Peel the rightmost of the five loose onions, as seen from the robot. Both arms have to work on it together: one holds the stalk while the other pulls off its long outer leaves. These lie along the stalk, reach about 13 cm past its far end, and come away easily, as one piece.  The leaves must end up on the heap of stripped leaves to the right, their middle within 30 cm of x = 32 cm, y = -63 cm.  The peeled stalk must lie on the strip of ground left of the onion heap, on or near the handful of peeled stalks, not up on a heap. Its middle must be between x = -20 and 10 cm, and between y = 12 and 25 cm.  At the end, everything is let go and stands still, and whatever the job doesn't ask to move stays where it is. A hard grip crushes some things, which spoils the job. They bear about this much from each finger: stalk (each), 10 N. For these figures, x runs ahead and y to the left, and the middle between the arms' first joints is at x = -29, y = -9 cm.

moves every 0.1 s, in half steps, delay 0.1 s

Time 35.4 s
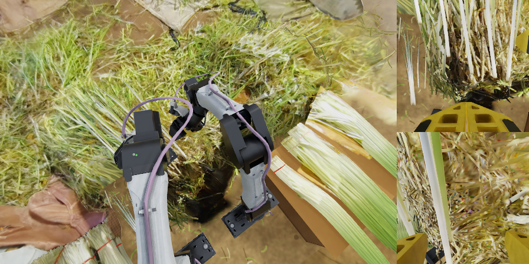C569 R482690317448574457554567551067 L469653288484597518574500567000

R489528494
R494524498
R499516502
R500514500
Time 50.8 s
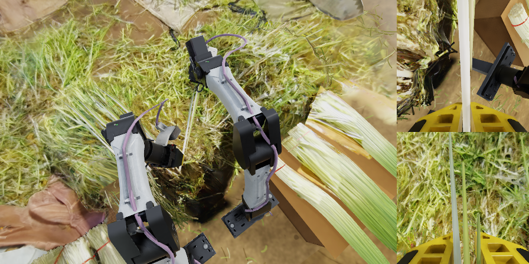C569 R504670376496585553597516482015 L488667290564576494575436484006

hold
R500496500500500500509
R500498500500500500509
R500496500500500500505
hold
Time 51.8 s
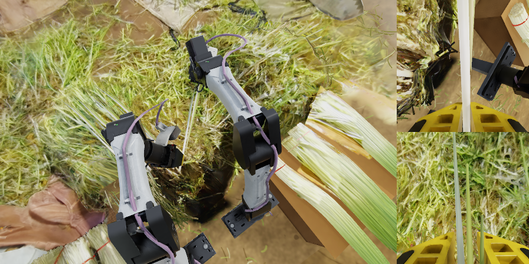C569 R504670376496585553597516482014 L488667290564576494575436484006

hold
L502500501500500500506
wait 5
R500500500500500500511
R500500500500500500511
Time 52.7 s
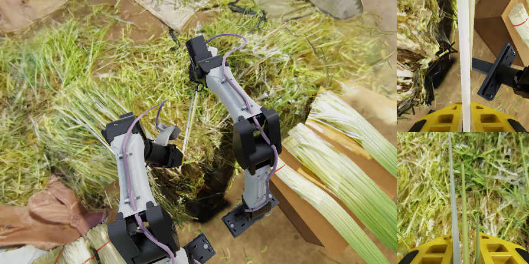C569 R504670376496585553597516482018 L488667290564577494575436484006

R500500500500500500507
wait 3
R499492494
R500484490
R501482488
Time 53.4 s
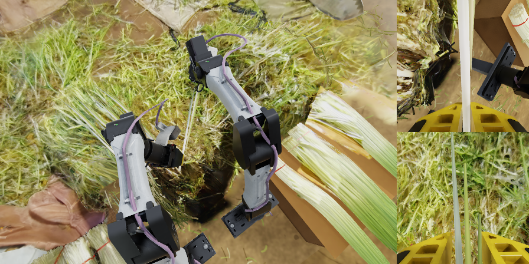C569 R504670376496585553597515482024 L488667291564577494575436484006

R503478490
R503476492
R502474494
R501474496504500501489
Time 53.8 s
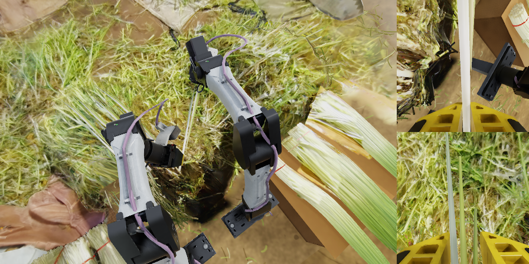C569 R505671375497586551597515481024 L488667291564577494575436484006

R500474497506500502489
R500474497506500502494
R500476497
R500484497
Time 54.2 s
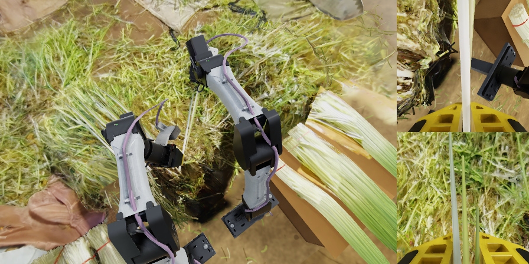C569 R505668375496585553597516482014 L488667291564577494575436484006

R498496499
R498504499
R498508499
R498508499
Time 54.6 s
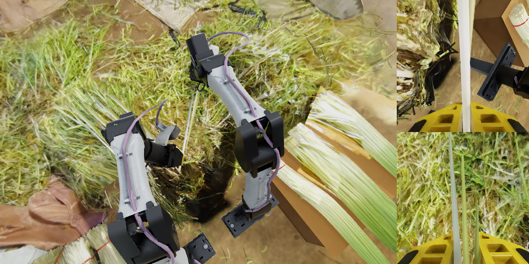C569 R505667375496584554597516482014 L488667291564577494575436484006

R498508499
R500508500
R500508500
R500508500
R500508500
R500508500
R500506500
R500506500
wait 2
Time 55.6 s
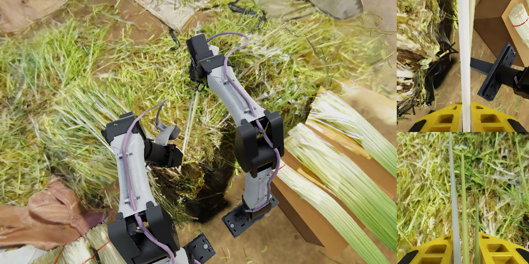C569 R505667375496584553597516482014 L488667291564577494575436484006

hold
hold
R499502502500500500514
R499502502500500500514
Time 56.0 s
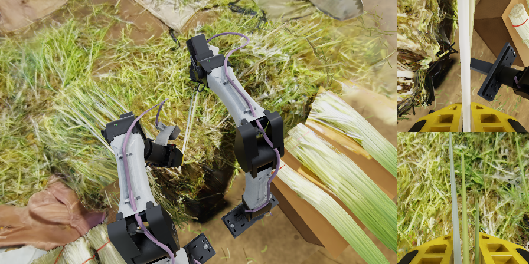C569 R505667375496584554597516482020 L488667291564577494575436484006

R500502500500500500507
hold
hold
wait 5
R500500500500500500484
